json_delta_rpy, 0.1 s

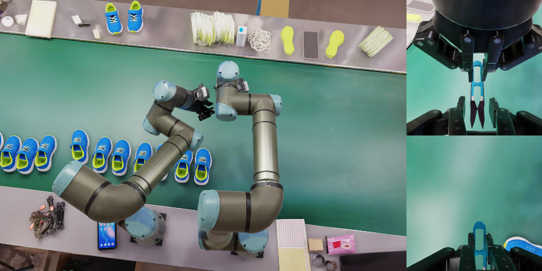R 508 -48 226, 1 0 -100, -94 -34 -1, 17. L 489 5 231, 20 -54 -82, -94 -34 0, 35. Camera -132 -39 1714, 32 4 -95, 12 -99 0

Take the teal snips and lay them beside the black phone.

{"right": {"grip": 0.00}, "left": {"position": {"x": 0.2, "y": -0.6, "z": -1.1}, "grip": 0.41}}
